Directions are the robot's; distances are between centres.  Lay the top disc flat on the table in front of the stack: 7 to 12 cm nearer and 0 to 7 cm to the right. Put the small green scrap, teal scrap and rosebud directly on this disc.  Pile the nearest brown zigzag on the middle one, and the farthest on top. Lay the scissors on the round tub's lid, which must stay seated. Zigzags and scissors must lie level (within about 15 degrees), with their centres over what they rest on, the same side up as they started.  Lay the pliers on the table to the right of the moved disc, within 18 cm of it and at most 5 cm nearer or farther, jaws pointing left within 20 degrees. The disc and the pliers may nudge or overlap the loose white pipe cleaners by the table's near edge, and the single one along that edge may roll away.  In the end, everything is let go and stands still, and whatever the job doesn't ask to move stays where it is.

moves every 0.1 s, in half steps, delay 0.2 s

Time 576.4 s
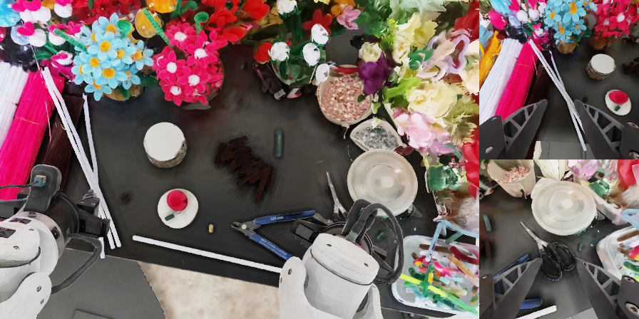C575 R541759289522590538588499452056e531660200 L445748303510584554598500482045e402647218

R498500498
hold
R498480498
R498460500
R509438509
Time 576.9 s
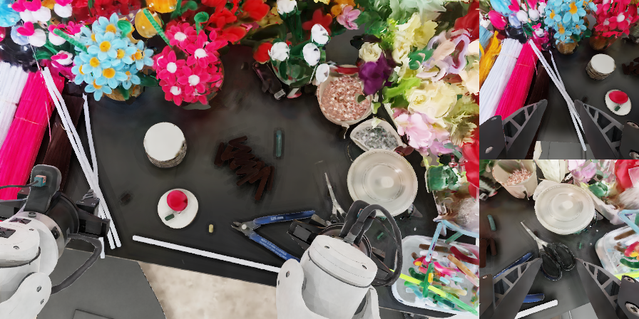C575 R540757289522590538588499452056e530659198 L445748303510584554598500482045e402647218

R520428516
R544454536
R563484548502502502490
R565504545
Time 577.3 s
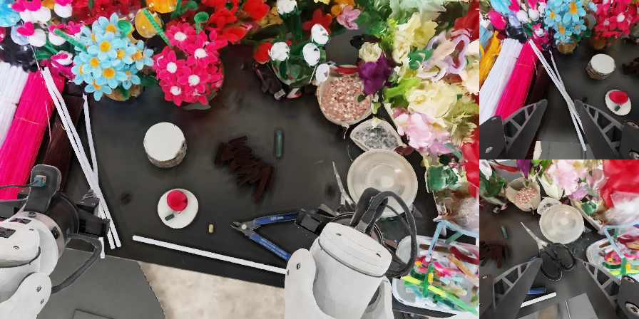C575 R544746292521590538588500452056e531659197 L445748303510584554598500482045e402647218

R552516539
R531526523500502500490
R520526514
R507524505
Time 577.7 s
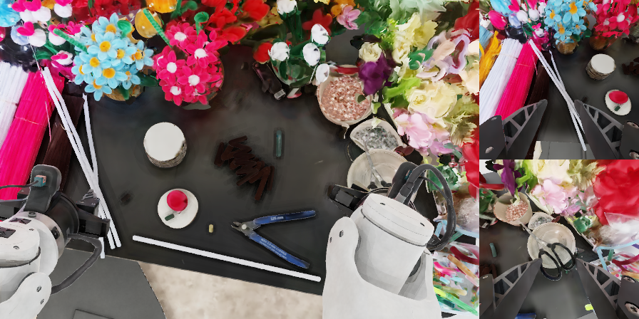C575 R554749300522590538587500451056e535661203 L445748303510584554598500482045e402647218

R504520504
R502512502500500500514
R502504502500500500512
R502500502500500500507
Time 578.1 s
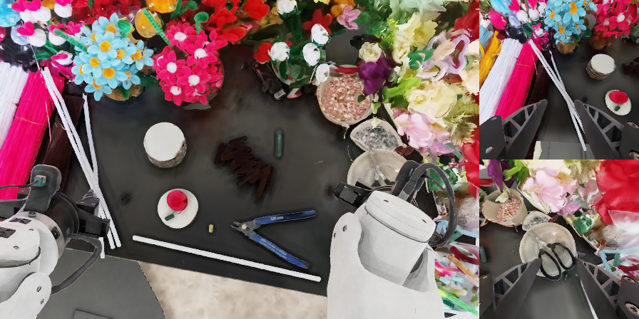C575 R555753300522590538587500451060e537662205 L445748303510584554598500482045e402647218

hold
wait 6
R500484500
R500468500
R501454486502510498484
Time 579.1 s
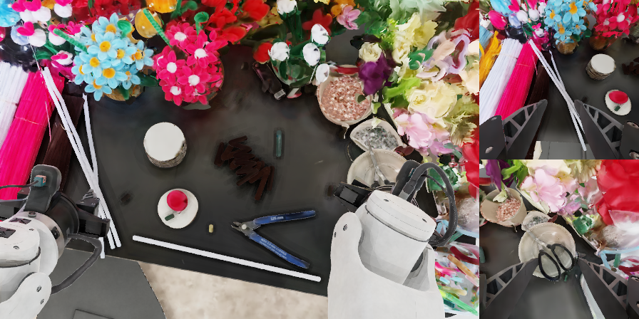C575 R555752300521590538587500451067e536661205 L445748303510584554598500482045e402647218

R497446470504518498484
R493486452504524500476
R496526442504530498483
R495556456502530498476
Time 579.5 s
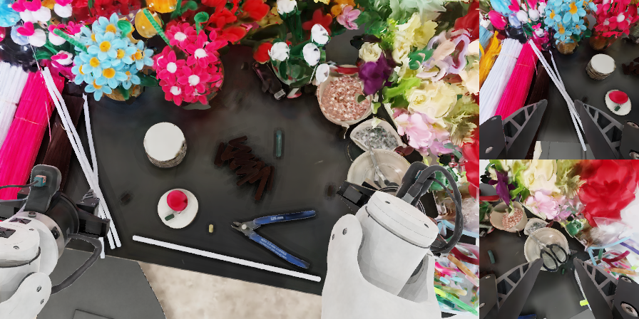C575 R555744297526589538583500444048e532660201 L445748303510584554598500482045e402647218

R496566480502530498483
R500556496502526496490
R496528498500512498500e510506519 Le500500500
R498524498500512500500e514506517
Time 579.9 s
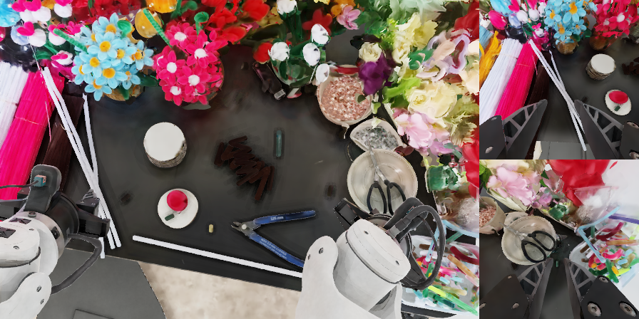C575 R555755291537587533566500425020e526659202 L445748303510584554598500482045e402647218

R502516502502508498500
R496506500
hold
hold
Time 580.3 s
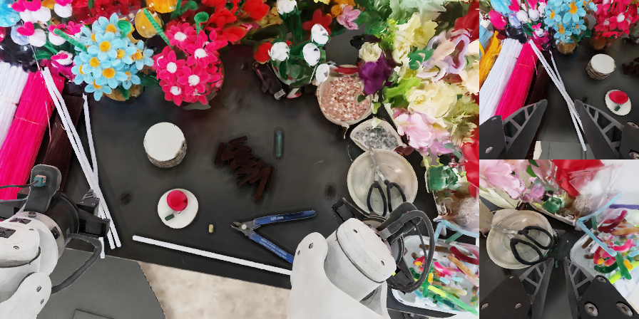C575 R556758290539587531563500422019e527660205 L445748303510584554598500482045e402647218

R496514500500498500500
R496530500502498498500
R500532500
R500528498500496498500
R502520502
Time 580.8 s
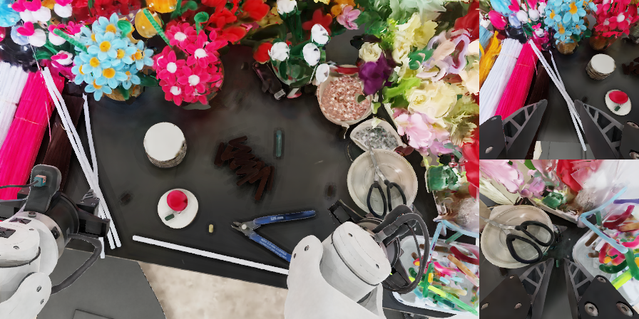C575 R555763290539586532563500422019e527660207 L445748303510584554598500482045e402647218

R502516500
R500508502500500500482
R502502500500500500482
R502502498500500500494
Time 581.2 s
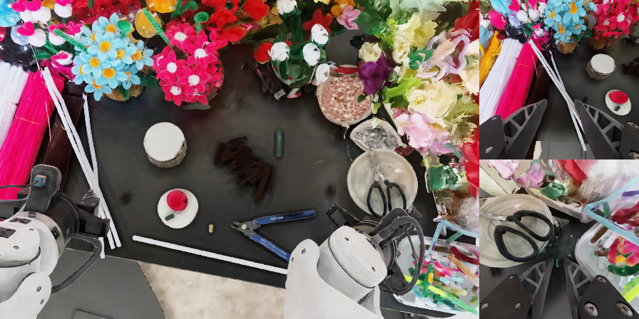C575 R555766291539586533564500423006e528661209 L445748303510584554598500482045e402647218

hold
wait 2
R497492494
R493484491
R489478491e502498478
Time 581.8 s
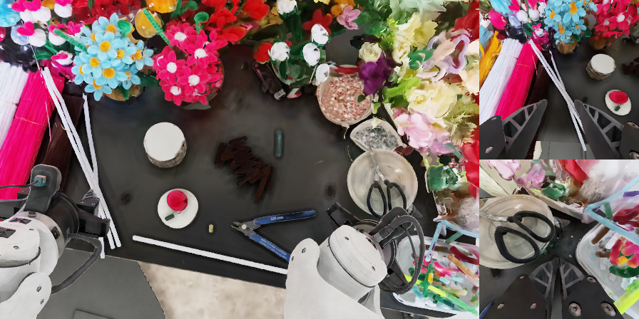C575 R555766290539586533564500423004e529661208 L445748303510584554598500482045e402647218

R485474494e502498478
R490472497
R492472497
R494482499
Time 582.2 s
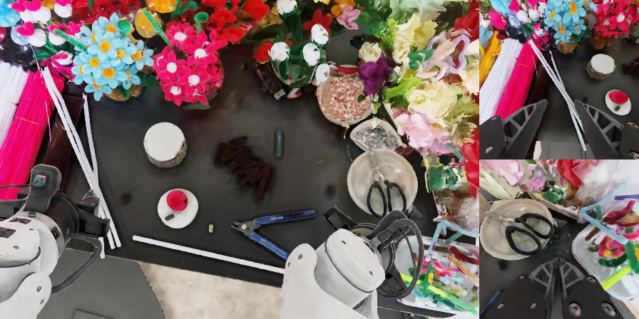C575 R553761289539586533564500423004e528660204 L445748303510584554598500482045e402647218

R494494501
R496498500
R496498500
R496498500
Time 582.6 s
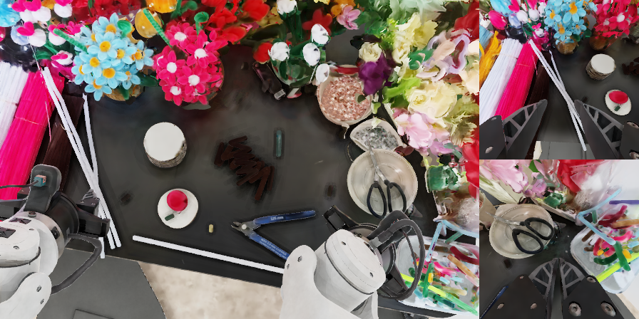C575 R553759288539586533564500423004e528660202 L445748303510584554598500482045e402647218

R496498500
R496500500
hold
hold
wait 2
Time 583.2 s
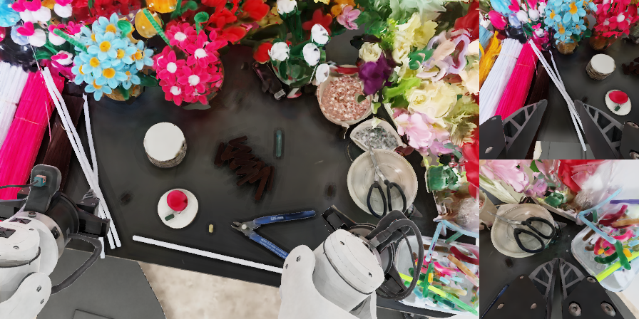C575 R552759288539586533564500423004e528660202 L445748303510584554598500482045e402647218

R482500504500486500497
R464500506500470500497
R449500507500460498497
R437500509500454498497
R417498513500446500497
R409498514500444500497
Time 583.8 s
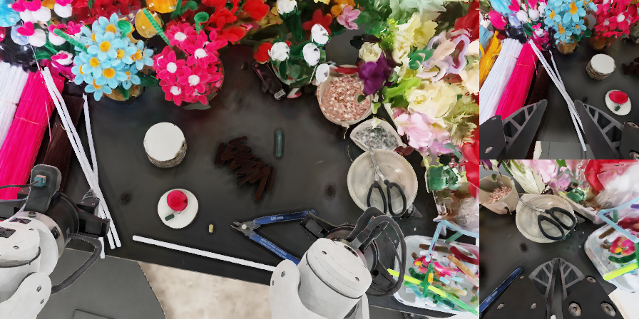C575 R541759290529586542583500444004e531660199 L445748303510584554598500482045e402647218

R399498515500440502497
R397498519500436500497
R401500519502436498497
R399498519502436500497
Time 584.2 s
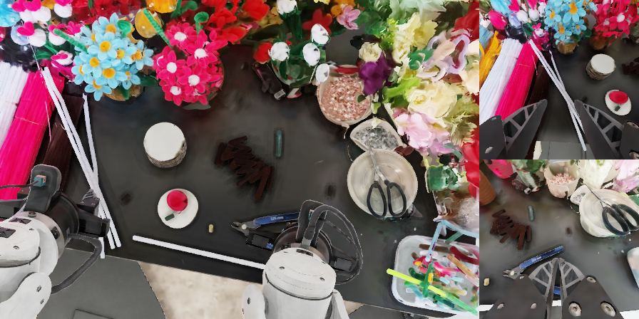C575 R521759293508586550599500485004e538661200 L445748303510584554598500482045e402647218

R403500516500436500497
R406498520500438500497
R417498517502442498497
R429500516502444498497
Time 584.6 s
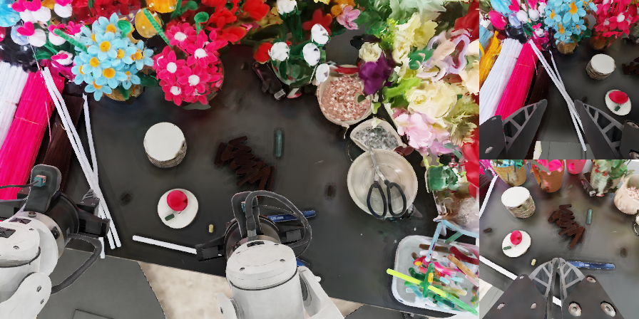C575 R501759295486586549597501526004e543662207 L445748303510584554598500482045e402647218

R447508512500450498497
R459510514502456498497
R475518509502468498497
R489524507500478498497
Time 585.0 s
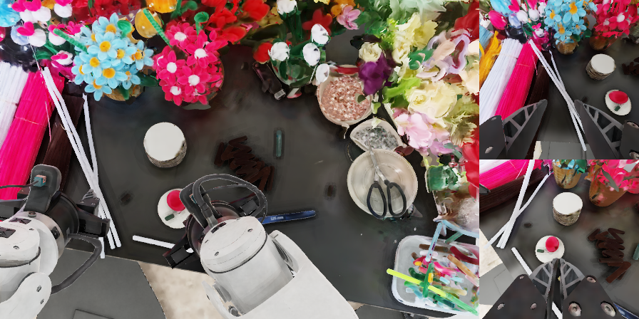C575 R485760298467586540577500564004e547662220 L445748303510584554598500482045e402647218

R494524503500488500497
R501520506
R502512500500500500514
R502502502500500500511
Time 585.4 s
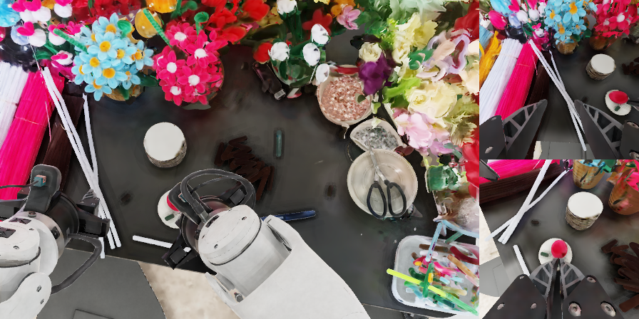C575 R483764298463585537570500571004e546662226 L445748303510584554598500482045e402647218

R502500502500500500507
hold
hold
hold
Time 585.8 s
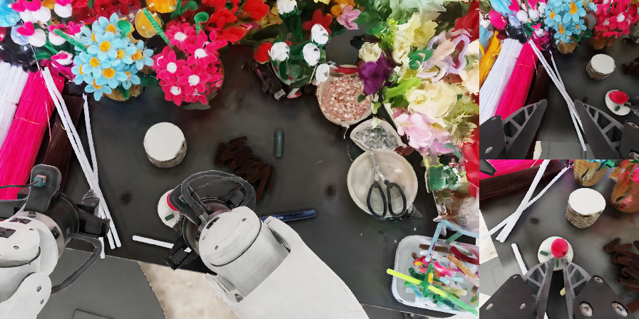C575 R483765299463585537570500571014e547662226 L445748303510584554598500482045e402647218

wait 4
R506484495
R513468489
R524452477500500500516
R533444472500500500516
R547446469500500502525
R557450466500500502518
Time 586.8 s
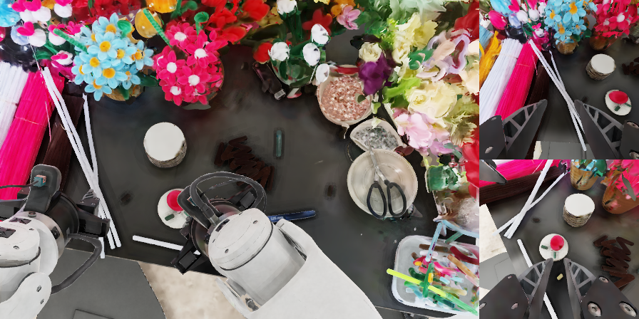C575 R489756295464586536570499571029e555661220 L445748303510584554598500482045e402647218

R555460468500500500513
R541466473500500502505
R532472479
R530478481
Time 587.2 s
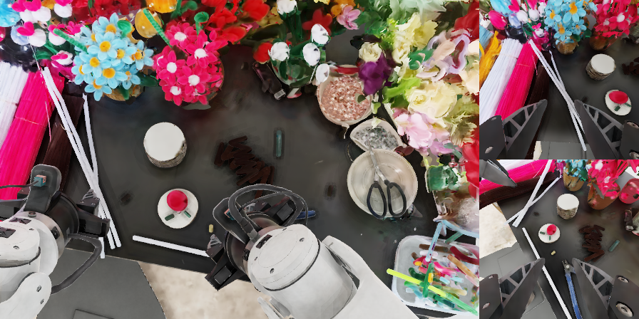C575 R499748290464586537570499571049e566658212 L445748303510584554598500482045e402647218

R513488489
R501496494
R498498496
R498500496
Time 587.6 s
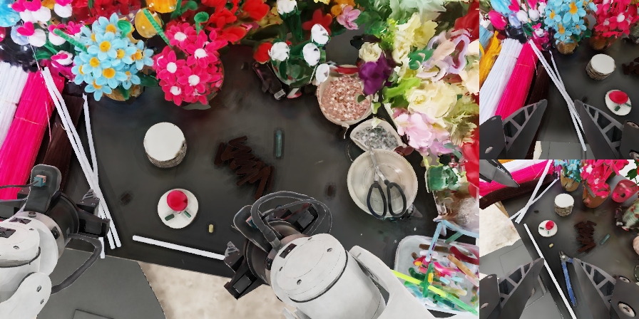C575 R504745288464586537570499571050e571656209 L445748303510584554598500482045e402647218

R498502496
R498502496
hold
hold
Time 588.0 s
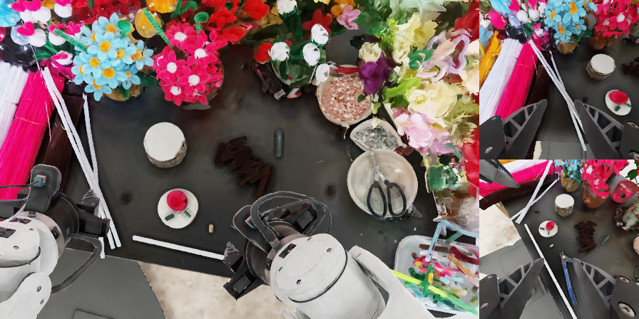C575 R504745288464586537570499571050e571656209 L445748303510584554598500482045e402647218

hold
hold
hold
hold
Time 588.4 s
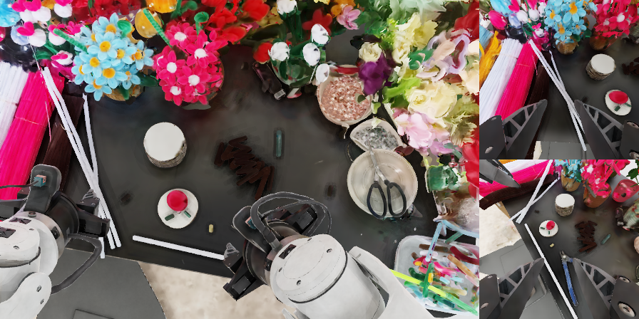C575 R504745287464586537570499571050e571656208 L445748303510584554598500482045e402647218

hold
hold
hold
hold
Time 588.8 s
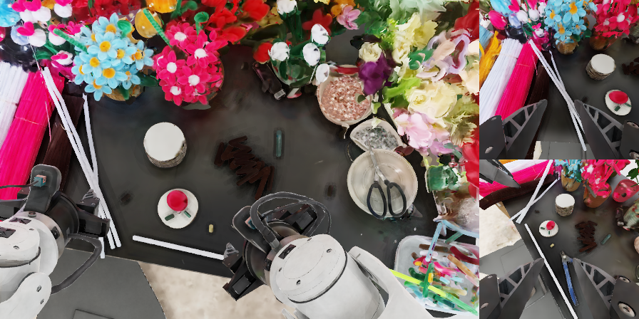C575 R504745287463586537570499571050e571656208 L445748303510584554598500482045e402647218

done
